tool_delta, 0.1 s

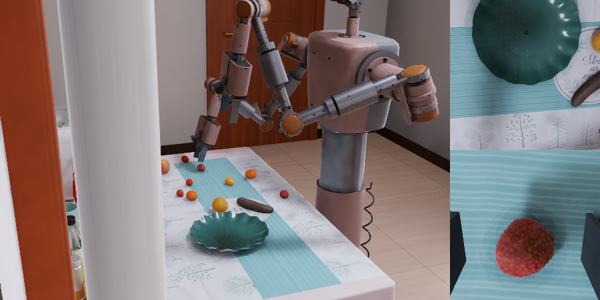R -105 812 2130, -30 95 -12, -39 0 92, 46. L 10 447 1524, -14 99 8, -29 -12 95, 78. Camera 878, 0 35 94, 100 0 0

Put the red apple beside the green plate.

R562513477507497472532 L500500500
